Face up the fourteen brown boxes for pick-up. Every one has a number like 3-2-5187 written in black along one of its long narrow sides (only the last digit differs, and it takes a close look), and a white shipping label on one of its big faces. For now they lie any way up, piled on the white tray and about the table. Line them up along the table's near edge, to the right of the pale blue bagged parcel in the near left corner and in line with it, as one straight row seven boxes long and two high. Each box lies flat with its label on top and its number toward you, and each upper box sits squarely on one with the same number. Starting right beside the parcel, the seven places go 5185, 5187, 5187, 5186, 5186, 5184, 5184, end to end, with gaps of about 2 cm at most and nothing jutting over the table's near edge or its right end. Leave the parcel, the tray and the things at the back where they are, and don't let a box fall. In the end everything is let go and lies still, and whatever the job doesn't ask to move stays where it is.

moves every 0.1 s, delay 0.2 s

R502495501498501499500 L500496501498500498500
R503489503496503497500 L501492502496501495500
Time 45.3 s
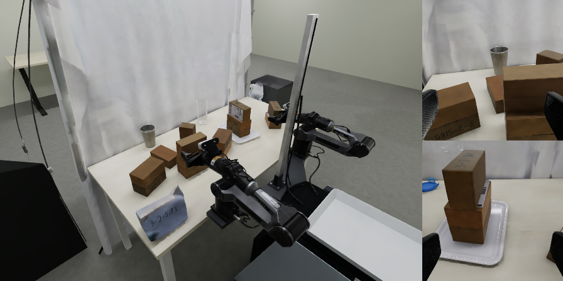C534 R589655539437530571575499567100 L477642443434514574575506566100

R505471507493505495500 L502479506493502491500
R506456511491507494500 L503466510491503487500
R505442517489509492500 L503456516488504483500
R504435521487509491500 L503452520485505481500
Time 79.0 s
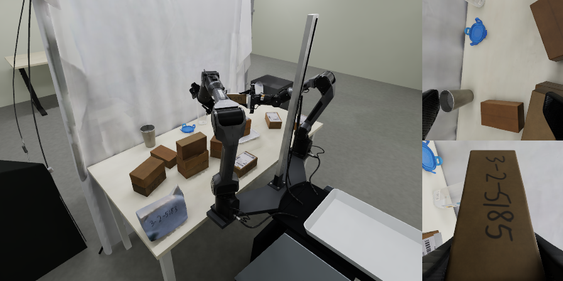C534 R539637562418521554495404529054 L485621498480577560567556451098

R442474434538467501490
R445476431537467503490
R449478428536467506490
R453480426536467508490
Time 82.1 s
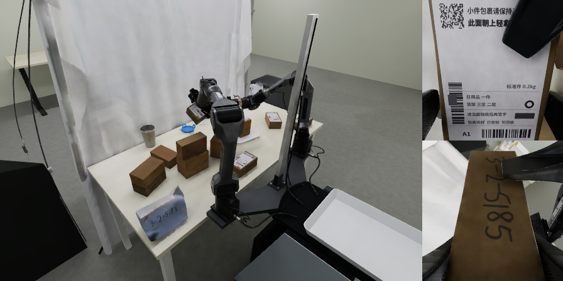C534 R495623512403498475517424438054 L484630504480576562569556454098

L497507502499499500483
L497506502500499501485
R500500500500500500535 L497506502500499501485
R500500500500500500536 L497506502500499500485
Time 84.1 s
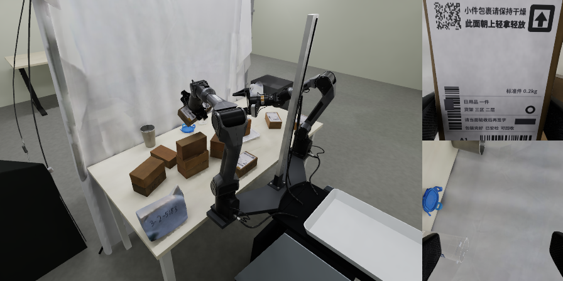C534 R532635545405521525477403496099 L473628492478575562570557456084

R521535540450539495500 L507543421482500502490
R518536533451539496500 L509555427478500500490
R516537527451540495500 L510565433475500497490
R515536521452541496500 L511569437474501495490
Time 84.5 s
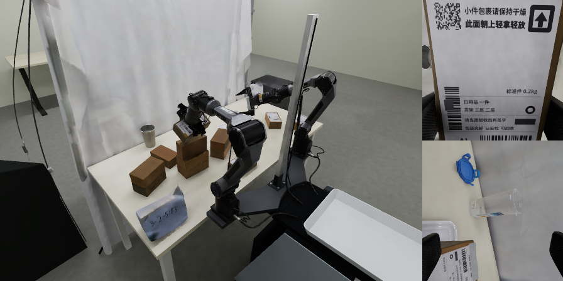C534 R540645558423546544483418554099 L472636464474582551568553449084

R514532516454542496500 L513574442474502491490
R513529513455543495500 L514576446474502489490
R511526508456544494500 L517576448476503486490
R509524504456545493500 L518576450477503485490
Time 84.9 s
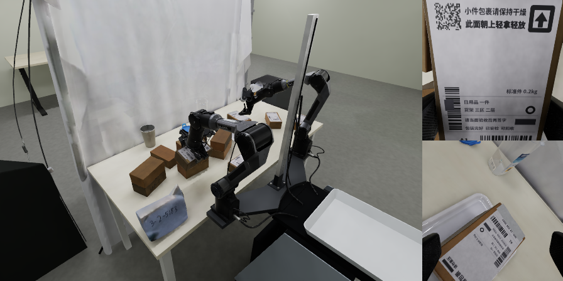C534 R545654563446571545516456588099 L476659442480594526571533438084

R509522503458546490500 L516566459483504487490
R510520503459546488500 L513556467487503489490
R511521503463540486500 L507538480493503493490
R512523504468535485500 L503525489497502496490
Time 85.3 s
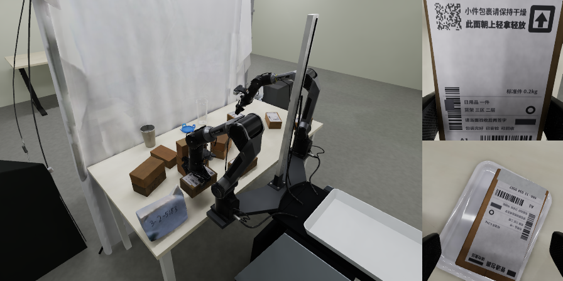C534 R544658564470591528558495581099 L481683425494600504574507433084

R510522503480520487500 L503513494498502497490
R508520502490508490500 L505506496498501497490
R506514501495502494500 L508503496498501496490
R505508501498501496500 L508503495498501496490
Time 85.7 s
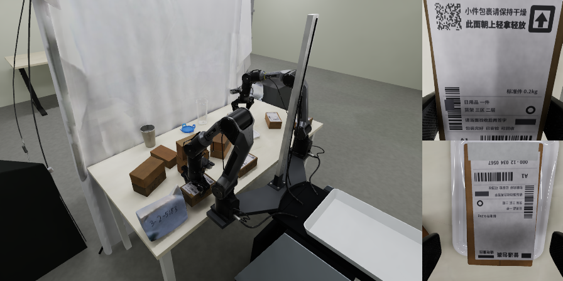C534 R545662565488599507582506556099 L480690422496600502573504432084

R505506501498501496500 L508503495498501496490
R506505501498501496500 L508503495498501496490
R506505500498500496500 L509503496498501496490
R506505500498500497500 L508502496498501497490
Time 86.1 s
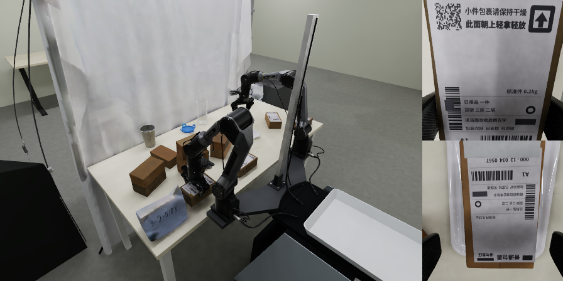C534 R545664565489599506583506556099 L480690422496600502573504432084

R505505500498500497500 L506502496498500497490
R504503501 L504501497
R502501501 L503500499
hold
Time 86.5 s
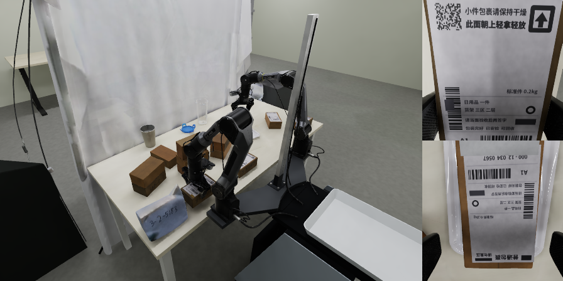C534 R546665565491600504583505555099 L482691421498600500573501432084

hold
hold
hold
R500507501 L499504500502500500490
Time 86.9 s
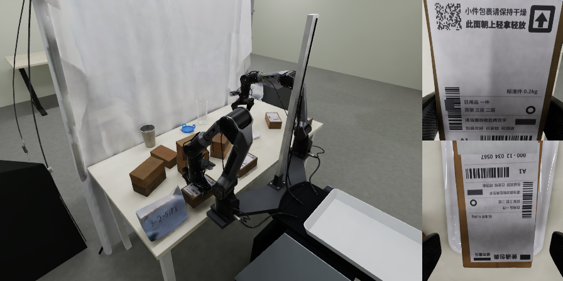C534 R546665565492600504583505555099 L482691421499600500573500432084

R500514501 L498508501503499499490
R501525501499500497500 L493515497
R501534501498500496500 L488519495
R501535501498500496500 L488516495
R502531501499500497500 L490512496
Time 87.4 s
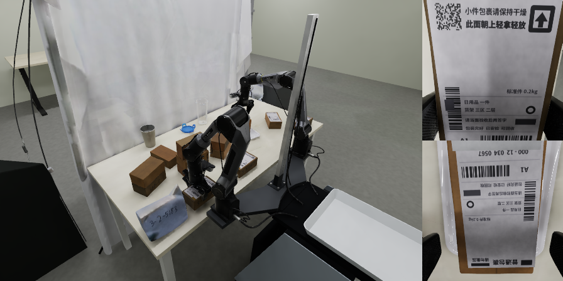C534 R546669565494600502583504555099 L483694420502600501574499432084

R501522502 L493506498501500502516
R501515502500500499500 L496503499500500502516
R500508502500500499471 L497502499500500502511
R501505501500500500471 L498502499
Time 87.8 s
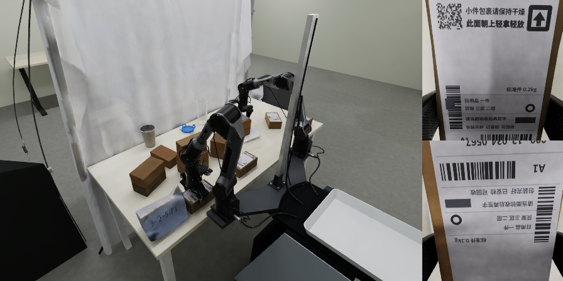C534 R547678565497600500583502555099 L480697419501600502573500432092

R500503501501500500484 L497495499
R500502501501500500491 L496488500
R501495501501500500492 L496477499
R501487500501500500492 L495468499500500502500
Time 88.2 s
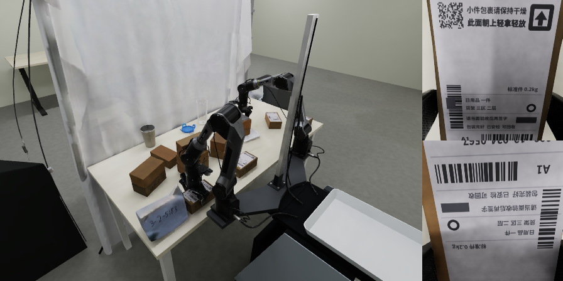C534 R547680565498600499583502555078 L480697419501600502574501432098

R498470502503500502490 L492463499500500504500
R495453505505499505490 L490461499500499505500
R500445491510488506490 L485456500499498506500
R507445476513476506490 L482452501499498507500
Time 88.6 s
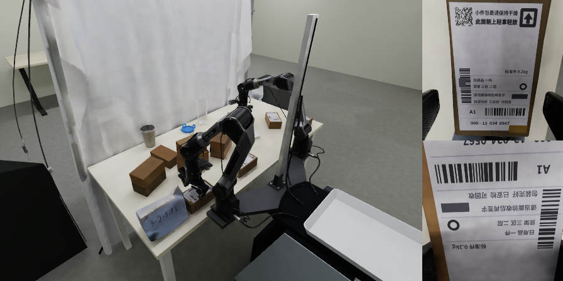C534 R547677565498600500583502555078 L479688419499600503573503432098

R521466455511466501490 L468447505495495509500
R531486441507462497490 L457443508491494510500
R536504437504459495490 L441448517489491513500
R537512438503457495490 L432456523488489514500
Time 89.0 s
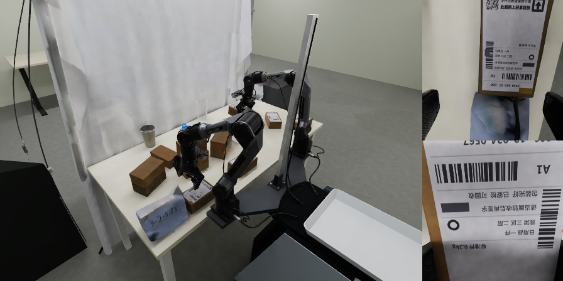C534 R553663556493599508567499574078 L471672421491600500575506434098

R535516441502454497490 L426471532489488515500
R533519443502452498490 L424481539490488516500
R528521446501450500490 L427495545491489517500
R524522447500448501490 L429503548492489517500
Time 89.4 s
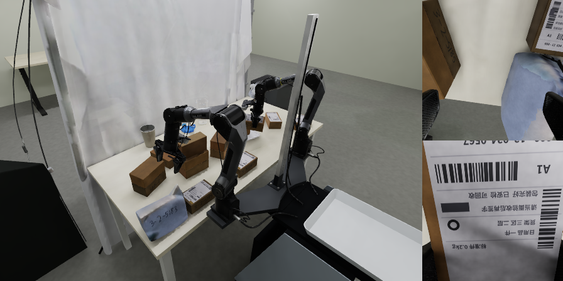C534 R568667535498600505523495597078 L449659429478596486581510442098

R519523452499447501490 L441513539492491514500
R515524455498447500490 L452519529493492511500
R509528464497455498490 L470516512494494506500
R506533471496463496490 L483511500496495503500
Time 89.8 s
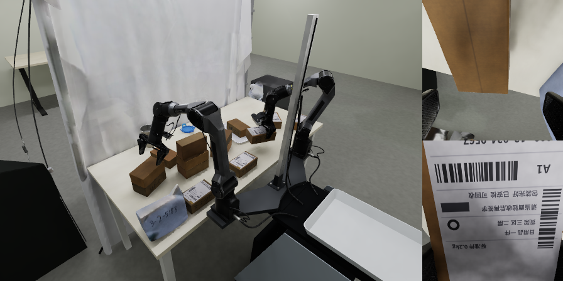C534 R580676520499600502464497593078 L427662443466590473584516449098

R500526483498479497490 L492503498498498501500
R497518491499491499490 L496499500501500501500
R496508496 L496496501
R497504497 L496496501
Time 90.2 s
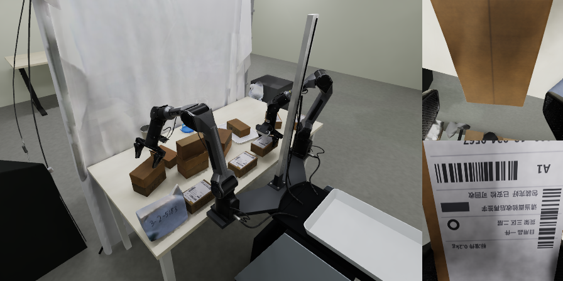C534 R583684513503600499432503573078 L422668444466588467586515451098

R499502497 L496496501
R500502497 L496496501
R500502497 L496496501
R500502498 L496496501
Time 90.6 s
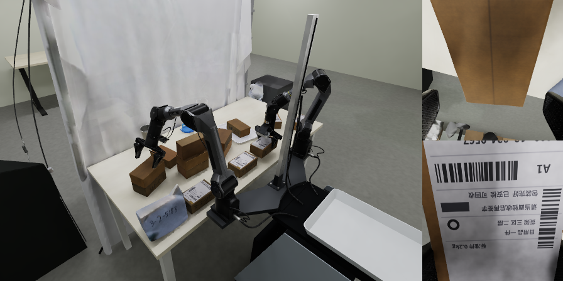C534 R581686513503600499431502572078 L422668444466588467586515451098

R500501498 L497496501
L498496501
L498496501
L499497501
L499498501
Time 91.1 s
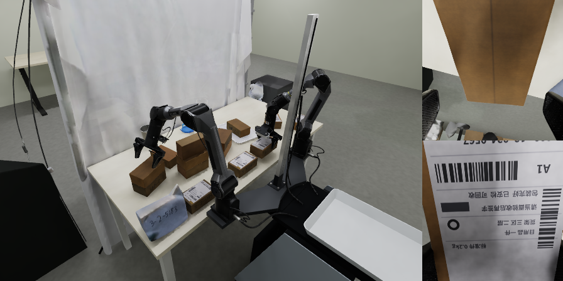C534 R582686513503600499431502572078 L422667444466588468586516452098

hold
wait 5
R498503499 L497506496498499498500
R497507498 L494512493496498497500
R494513496 L491524486494496496500
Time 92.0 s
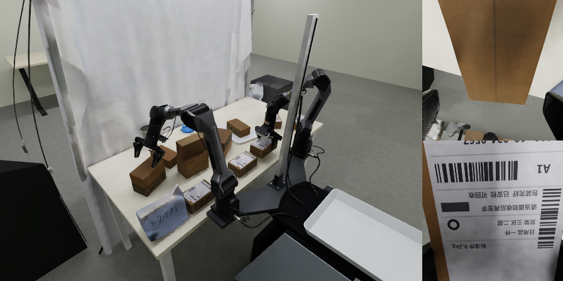C534 R581686512503600499431502572078 L422667444465588468586516452098

R493518495 L490534480491494494500
R492518495 L491536478491494494500
R493517496 L492533480491494495500
R495512498 L495525486494496497500
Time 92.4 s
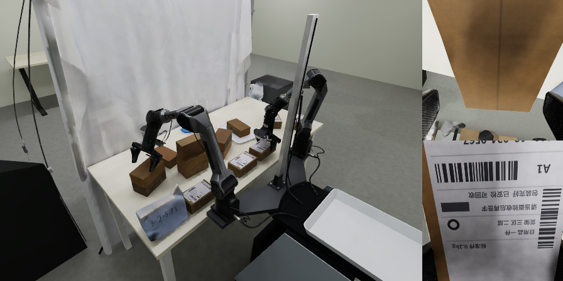C534 R580690511503600499431503573078 L419673440470588463588511454098

R496508499501500501490 L496519491497498499500
R498504500501500501523 L498511495499499499470
R499502501501499500523 L499507497499499500470
R500501502501499500514 L501506497499499499483
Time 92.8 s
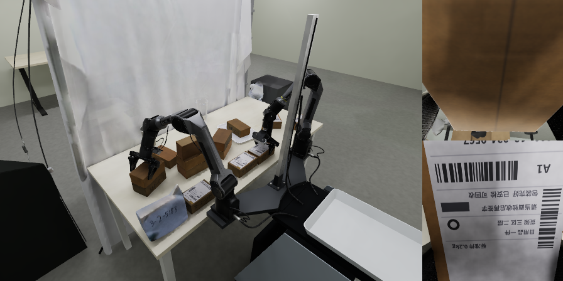C534 R578694509502600498432503573082 L417680436474587457590506456092

R501501502 L501506497499499499491
R501494502 L502498497499499499491
R500487502 L502490497499500500491
R500476501 L503474498503502502490
R499467501 L503459499506505505490
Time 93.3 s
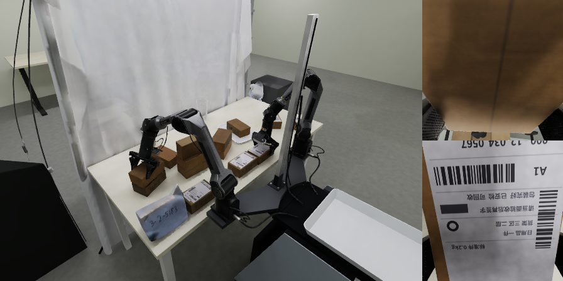C534 R578694509501600498433502574099 L417680436473587458590506456079

R500462503502500502500 L498447516514510516490
R501461505502500502500 L493443533520515527490
R498463516505504507500 L492451554526519531490
R494465526509506511500 L495459570529522530490
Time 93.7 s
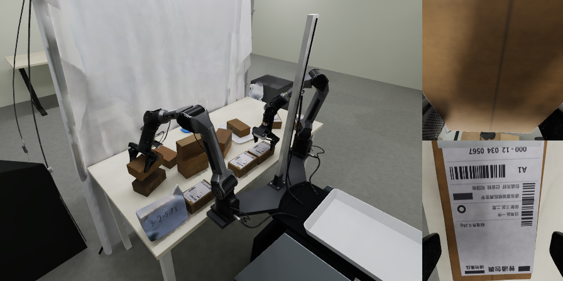C534 R577685510500600499432500574099 L415667438462587468585520452079

R484466543515510521500 L504468579531523524490
R475465556520512529500 L512472583531524519490
R466460561523510536500 L522474583530524513490
R462456561524507539500 L529473582529525510490
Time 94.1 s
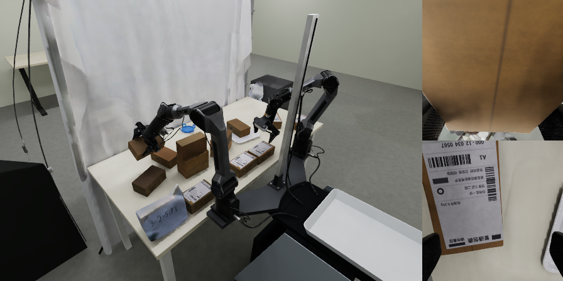C534 R574675518486598510439483578099 L411655462433574507560559447078

R459448551523501540500 L537474579528526506490
R457442542522495540500 L542474577527526503490
R457436529520489539500 L550478574524527499490
R458433519518484538500 L555482572522527496490
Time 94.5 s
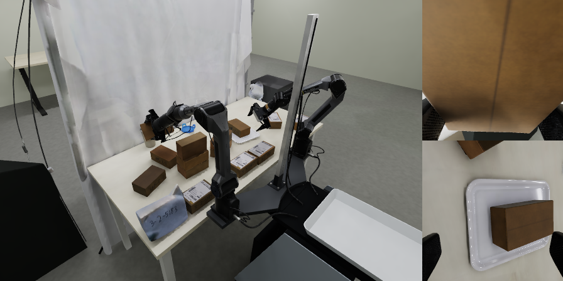C534 R560663537449579535461443572099 L419648491433558546539580455078

R460430507517477536500 L562484568520529493490
R461430496515471534500 L566484564519529491490
R469441483509463527500 L572481558517530489490
R478447477505459523500 L576481554515531488490
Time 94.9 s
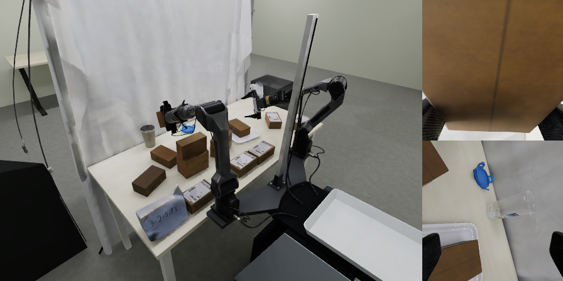C534 R545643546416542535481418553099 L436643516454546576529589464078

R487460477499461516500 L581481547513532486490
R493472478497464510500 L583482542511533486490
R492483487497478506500 L585482534509534486490
R489491494498490504500 L586482529507535486490
